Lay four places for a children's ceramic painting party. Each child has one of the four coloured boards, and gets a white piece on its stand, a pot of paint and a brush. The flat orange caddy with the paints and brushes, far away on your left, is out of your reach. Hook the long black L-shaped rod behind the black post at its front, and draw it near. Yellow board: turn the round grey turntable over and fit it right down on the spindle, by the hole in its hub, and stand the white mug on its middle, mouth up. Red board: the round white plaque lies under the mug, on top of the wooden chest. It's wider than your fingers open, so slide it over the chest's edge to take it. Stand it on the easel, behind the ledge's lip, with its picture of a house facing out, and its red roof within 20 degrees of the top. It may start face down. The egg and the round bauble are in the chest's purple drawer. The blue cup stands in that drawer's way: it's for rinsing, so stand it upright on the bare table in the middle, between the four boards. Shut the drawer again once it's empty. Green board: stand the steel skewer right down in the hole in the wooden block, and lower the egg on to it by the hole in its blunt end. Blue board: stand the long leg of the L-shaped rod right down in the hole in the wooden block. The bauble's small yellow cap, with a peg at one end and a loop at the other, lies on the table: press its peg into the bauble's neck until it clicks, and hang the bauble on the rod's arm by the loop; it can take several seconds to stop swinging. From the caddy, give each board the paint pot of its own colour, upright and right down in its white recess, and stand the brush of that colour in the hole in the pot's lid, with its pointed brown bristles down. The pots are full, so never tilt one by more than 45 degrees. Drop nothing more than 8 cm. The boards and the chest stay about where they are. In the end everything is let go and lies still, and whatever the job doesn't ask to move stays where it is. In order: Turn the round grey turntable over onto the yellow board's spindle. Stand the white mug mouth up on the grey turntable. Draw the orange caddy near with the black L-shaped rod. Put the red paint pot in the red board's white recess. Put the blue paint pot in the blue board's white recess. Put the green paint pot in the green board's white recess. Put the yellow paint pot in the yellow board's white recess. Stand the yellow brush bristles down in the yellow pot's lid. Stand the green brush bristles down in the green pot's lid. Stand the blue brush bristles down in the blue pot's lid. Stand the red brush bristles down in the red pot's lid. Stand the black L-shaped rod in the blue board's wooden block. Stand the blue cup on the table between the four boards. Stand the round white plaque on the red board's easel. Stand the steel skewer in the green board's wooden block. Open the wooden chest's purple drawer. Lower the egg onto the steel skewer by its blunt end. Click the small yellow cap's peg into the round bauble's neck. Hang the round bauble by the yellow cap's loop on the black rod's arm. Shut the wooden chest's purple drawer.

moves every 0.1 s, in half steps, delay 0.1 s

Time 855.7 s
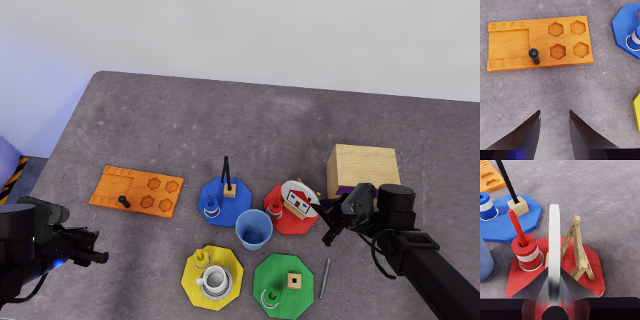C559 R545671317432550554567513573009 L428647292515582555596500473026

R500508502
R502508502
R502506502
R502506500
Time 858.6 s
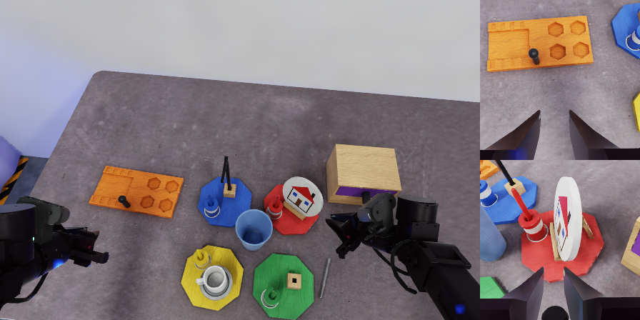C559 R553669306440561551576524561018 L428647292515582555596500473026

R499538418443562478500
R502538415453568473500
R504538415460572468500
R505536417474574465508
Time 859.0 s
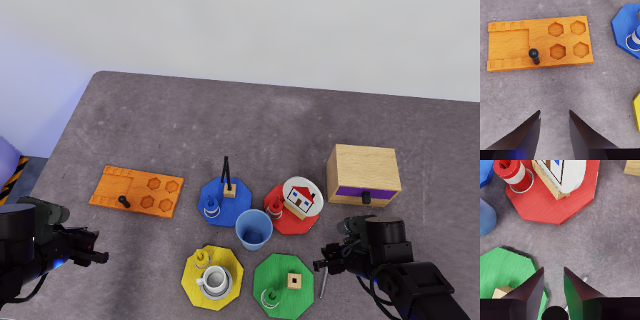C559 R550676288470586541595526515018 L428647292515582555596500473026

R507534417488574463508
R511524434498562468500
R513516452505550473500
R513508472508534481500
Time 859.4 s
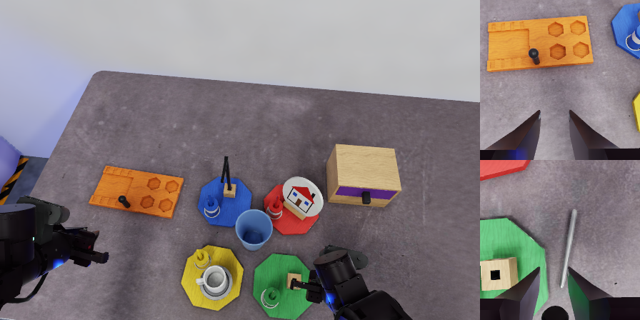C559 R548682273503593537597506476025 L428647292515582555596500473026

R512504483507522487500
R513498494505514491500
R512496499503508494500
R512496501504504496500
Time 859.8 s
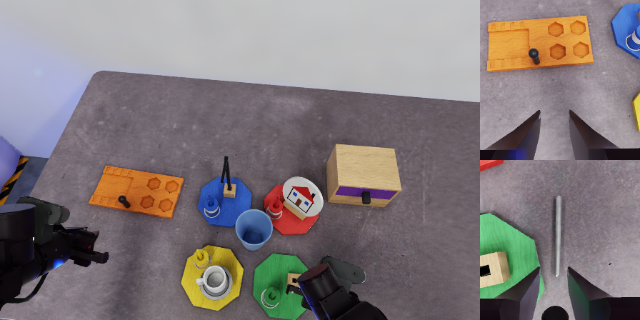C559 R548683269513591538594502465026 L428647292515582555596500473026

R510496501
R508496503
R506498503
R504498502
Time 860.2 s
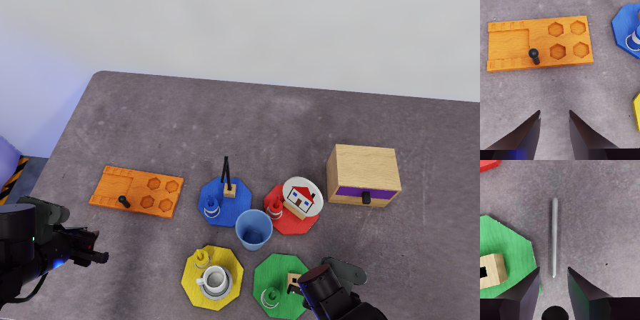C559 R549683269514591539593501464026 L428647292515582555596500473026

hold
hold
hold
R503516508
R506534517
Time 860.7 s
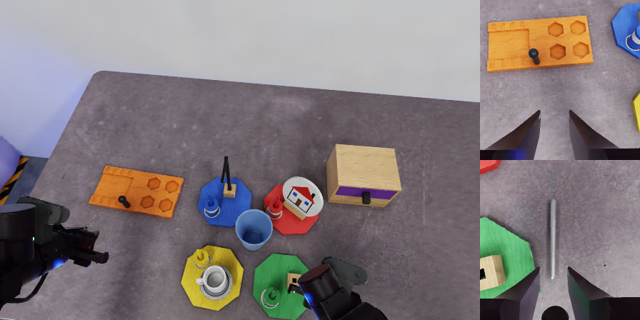C559 R549683270515591540593500464026 L428647292515582555596500473026

R506544521
R503542524
R499536522
R498532518
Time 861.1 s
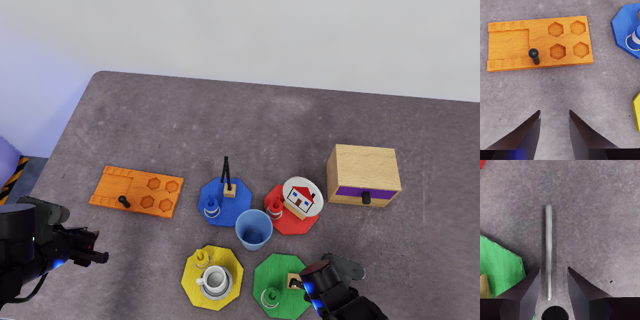C559 R551691273517590539593500462026 L428647292515582555596500473026

R495518511
R494508503
R494504501498498502474
R494504499498498500474
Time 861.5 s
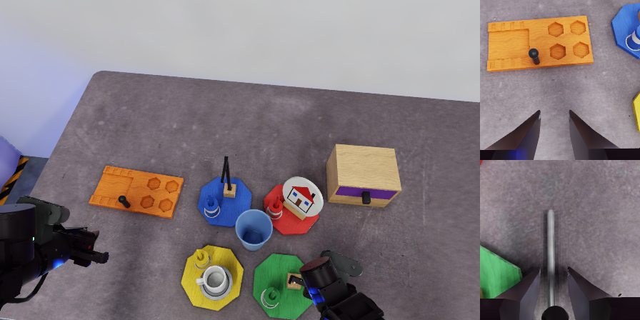C559 R552693275516590540593500462026 L428647292515582555596500473026

R494504499498498500488
R496504498498498500495
R498502498498498500495
R498502498498498502495
R498502496
R498502498
hold
R498502498
hold
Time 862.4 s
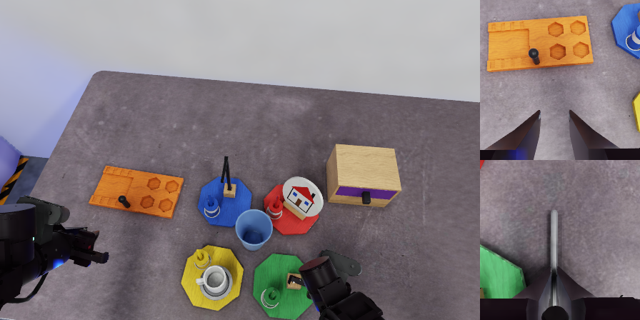C559 R551694276516590540593500463006 L428647292515582555596500473026

hold
hold
R498502496
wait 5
R498476498496500500495
R498452498496500502495
R494436501484510516495
R491432509473518527495
